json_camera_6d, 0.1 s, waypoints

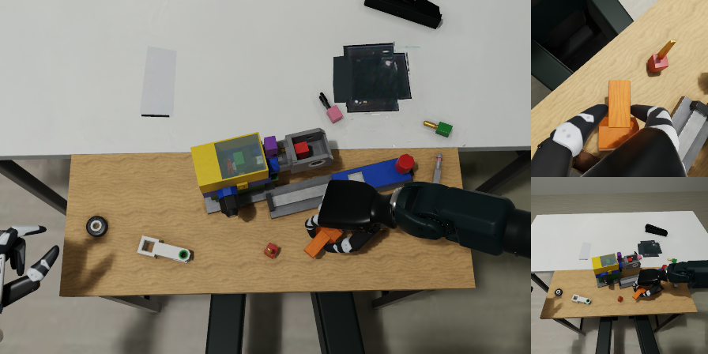R 93 113 967, -38 59 71, -74 -65 14, 20, tips 7 75 187, 23 117 185, 7 87 132, -14 98 127, -34 112 121. L -310 89 797, 83 -52 17, -46 -83 -31, 25, tips 11 102 182, 1 135 195, 15 94 146, 37 102 140, 57 114 131. Camera 1017, 0 -29 -96
{"right": {"position": [0.093, 0.113, 0.967], "rotation": [-0.549, 0.479, -0.685, -0.745, -0.652, 0.140], "gripper": 0.020, "thumb": [0.007, 0.075, 0.187], "index": [0.023, 0.117, 0.185], "middle": [0.007, 0.087, 0.132], "ring": [-0.014, 0.098, 0.127], "little": [-0.034, 0.112, 0.121]}, "left": {"position": [-0.310, 0.089, 0.797], "rotation": [-0.305, -0.177, 0.936, -0.459, -0.834, -0.307], "gripper": 0.025, "thumb": [0.011, 0.102, 0.182], "index": [0.001, 0.135, 0.195], "middle": [0.015, 0.094, 0.146], "ring": [0.037, 0.102, 0.140], "little": [0.057, 0.114, 0.131]}}

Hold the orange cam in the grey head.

{"right": {"position": [0.091, 0.120, 0.979], "rotation": [-0.530, 0.497, -0.687, -0.760, -0.638, 0.124], "gripper": 0.000, "thumb": [0.007, 0.074, 0.187], "index": [0.023, 0.117, 0.185], "middle": [0.007, 0.087, 0.132], "ring": [-0.014, 0.098, 0.127], "little": [-0.034, 0.112, 0.121]}, "left": {"position": [-0.310, 0.090, 0.797], "rotation": [-0.304, -0.173, 0.937, -0.460, -0.835, -0.303], "gripper": 0.032, "thumb": [0.011, 0.103, 0.182], "index": [0.001, 0.135, 0.195], "middle": [0.015, 0.094, 0.146], "ring": [0.037, 0.102, 0.140], "little": [0.057, 0.114, 0.131]}}
